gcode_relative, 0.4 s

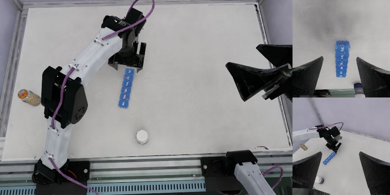R 219 -210 440, 85 52 -3, 51 -84 -17, 88. L 388 62 57, 16 -2 -99, -18 -98 -1, 79. Camera 30 1 795, 30 -1 -95, -3 -100 0

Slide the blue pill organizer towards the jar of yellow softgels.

T2 G91 G1 X1.8 Y1.1 Z-20.0 A0.0 B-0.1 C-0.1 S78.2
